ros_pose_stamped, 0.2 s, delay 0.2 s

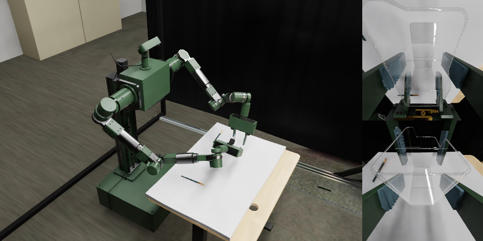R 649 69 88, 5 86 -51, 100 -6 0, 61. L 651 122 101, -1 -16 -99, 100 -5 -1, 62. Base. Head 0 50. Camera 1129 -1348 1280, -42 71 -56, 86 51 0
right_pose: {position: {x: 0.6485, y: 0.0693, z: 0.0881}, orientation: {x: -0.632, y: -0.595, z: -0.361, w: 0.342}}
right_gripper: {position: 0.0610}
left_pose: {position: {x: 0.6513, y: 0.1221, z: 0.1012}, orientation: {x: 0.722, y: 0.687, z: -0.062, w: 0.055}}
left_gripper: {position: 0.0616}
base: {forward: 0.0000, left: 0.0000, turn_left: 0.000}
head: {pan: 0.000, tilt: 0.878}

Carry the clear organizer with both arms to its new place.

right_pose: {position: {x: 0.6355, y: 0.0516, z: 0.0901}, orientation: {x: -0.633, y: -0.594, z: -0.360, w: 0.342}}
right_gripper: {position: 0.0475}
left_pose: {position: {x: 0.6383, y: 0.1044, z: 0.1034}, orientation: {x: 0.722, y: 0.686, z: -0.062, w: 0.054}}
left_gripper: {position: 0.0480}
head: {pan: 0.000, tilt: 0.876}
